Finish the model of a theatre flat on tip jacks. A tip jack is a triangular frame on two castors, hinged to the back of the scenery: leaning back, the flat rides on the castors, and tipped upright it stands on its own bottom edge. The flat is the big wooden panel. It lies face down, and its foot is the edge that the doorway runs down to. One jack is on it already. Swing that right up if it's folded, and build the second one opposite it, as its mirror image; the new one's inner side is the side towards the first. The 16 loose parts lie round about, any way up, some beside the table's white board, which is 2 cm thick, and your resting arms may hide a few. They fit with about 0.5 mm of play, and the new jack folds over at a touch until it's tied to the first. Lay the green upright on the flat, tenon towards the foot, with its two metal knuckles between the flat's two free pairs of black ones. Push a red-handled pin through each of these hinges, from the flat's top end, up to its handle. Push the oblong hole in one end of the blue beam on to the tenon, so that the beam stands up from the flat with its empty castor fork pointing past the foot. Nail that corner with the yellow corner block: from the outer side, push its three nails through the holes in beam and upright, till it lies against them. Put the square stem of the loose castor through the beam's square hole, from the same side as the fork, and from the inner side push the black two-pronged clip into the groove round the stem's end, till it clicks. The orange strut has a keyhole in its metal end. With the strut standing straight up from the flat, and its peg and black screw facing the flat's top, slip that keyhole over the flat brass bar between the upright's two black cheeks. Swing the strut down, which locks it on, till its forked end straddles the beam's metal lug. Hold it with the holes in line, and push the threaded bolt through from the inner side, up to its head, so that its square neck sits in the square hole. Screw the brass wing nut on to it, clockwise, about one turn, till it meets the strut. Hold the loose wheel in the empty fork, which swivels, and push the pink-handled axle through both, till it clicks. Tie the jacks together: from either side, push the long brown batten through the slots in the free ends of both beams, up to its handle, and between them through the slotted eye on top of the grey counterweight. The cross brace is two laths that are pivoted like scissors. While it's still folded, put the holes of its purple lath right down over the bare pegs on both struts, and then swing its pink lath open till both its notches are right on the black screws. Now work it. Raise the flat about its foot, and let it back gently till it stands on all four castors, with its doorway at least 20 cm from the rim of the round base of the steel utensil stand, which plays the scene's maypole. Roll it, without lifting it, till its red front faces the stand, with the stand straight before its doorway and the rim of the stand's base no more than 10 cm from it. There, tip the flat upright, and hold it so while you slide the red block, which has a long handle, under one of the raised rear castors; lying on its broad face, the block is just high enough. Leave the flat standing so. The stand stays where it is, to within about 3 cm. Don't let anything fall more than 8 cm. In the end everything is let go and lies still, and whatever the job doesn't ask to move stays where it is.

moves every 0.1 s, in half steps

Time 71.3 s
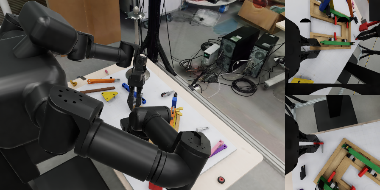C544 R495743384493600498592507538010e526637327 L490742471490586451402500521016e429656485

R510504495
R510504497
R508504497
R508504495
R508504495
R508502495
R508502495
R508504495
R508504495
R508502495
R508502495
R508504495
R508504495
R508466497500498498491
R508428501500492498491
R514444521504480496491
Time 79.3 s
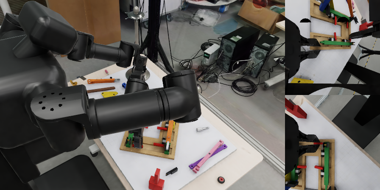C544 R498739412505600499521500598010e528614363 L490742471490586451402500521016e429656485

hold
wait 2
R502502506
R503500510
R503500508
R503500508
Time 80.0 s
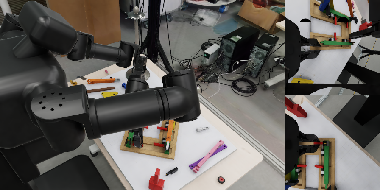C544 R498739414505600499521500598010e528614363 L490742471490586451402500521016e429656485

R503502512
R503502508
R503500508
R503500510
R503500508
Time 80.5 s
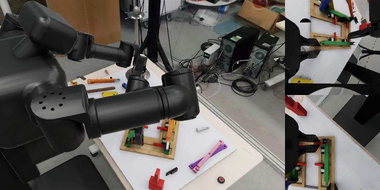C544 R499739416505600499521500598010e527614365 L490742471490586451402500521016e429656485

hold
hold
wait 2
R500500506
R503500510
R503500512
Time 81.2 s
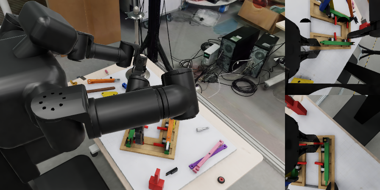C544 R499739418505600499521500598010e527614365 L490742471490586451402500521016e429656485

R503500512
R503500512
R503500512
R500500506
R500500504
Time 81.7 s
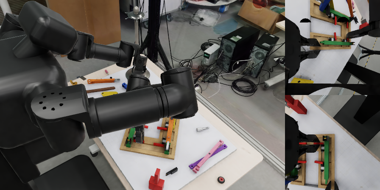C544 R499739419504600498522501598010e527614366 L490742471490586451402500521016e429656485

R500500502
hold
hold
Re503506492
Re503506492
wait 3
R500500502500498500515
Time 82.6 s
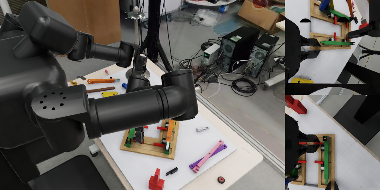C544 R499739419504600498521501598010e527615366 L490742471490586451402500521016e429656485

R500500502500498500515
R500500500500498500512
R500500498500500500505
hold
R502500496
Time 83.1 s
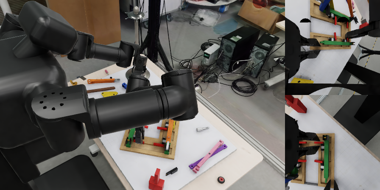C544 R500739420505600500521500598023e527615365 L490742471490586451402500521016e429656485

R500500494
R500500494
R500500496
R502502496
R502502496
R502500496
R500500494
R500500494
R500500496
R502502496
R502502496
R502500496
R500500494
R500502494
R500472496 L500500500500500500515
R498440496 L500500500500500500515
R498422502 L500500500500500500513
R500452502 L498500502502500500506
R502484502 L501474518502498502500
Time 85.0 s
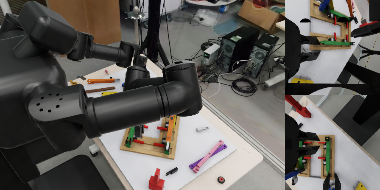C544 R499728420505600500521499598023e528608363 L490741471489587451402500521029e428656486

R500498496 L505450536504496502500
R500500496 L510436547504494500500
R500500496 L508460529
R500500496 L504482528510484501538
R500500496 L499490536518470505538
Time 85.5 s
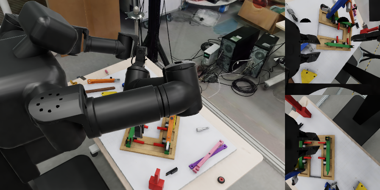C544 R499728420505600500521500598023e528608363 L491732480493589455401497510047e422652493

R500500496 L493490541520468504530
R500500496 L495492535518470505512e448482532
L495494535520468504500e456482527
L493492537520468504500
L495492535520470504500
